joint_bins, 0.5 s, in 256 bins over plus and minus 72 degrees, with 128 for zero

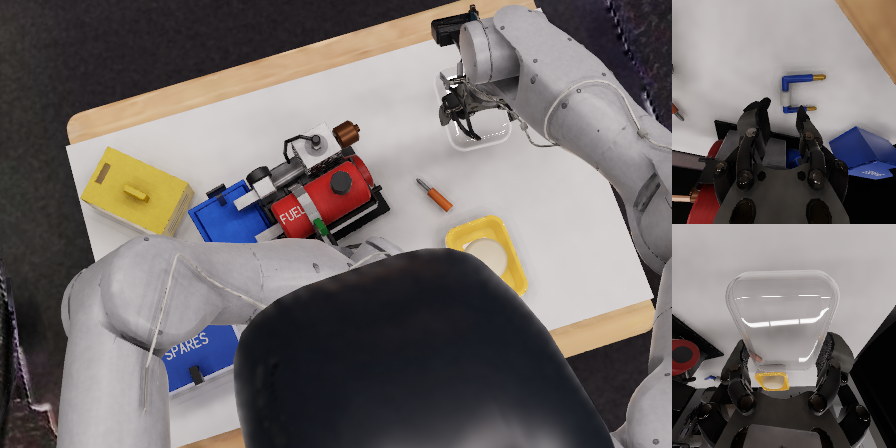R joints -28 -54 18 -57 -16 24 69, 475 -303 60, 0 0 -100, -6 -100 0, 97. L joints 2 -103 44 -81 42 -31 -36, 246 -54 50, 0 -1 -100, -58 82 -1, 33. Camera 140 21 1270, 19 -6 -98, -29 -96 0

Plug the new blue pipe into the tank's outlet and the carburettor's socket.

116 149 128 85 129 147 125 174 139 129 127 138 137 125 129 68
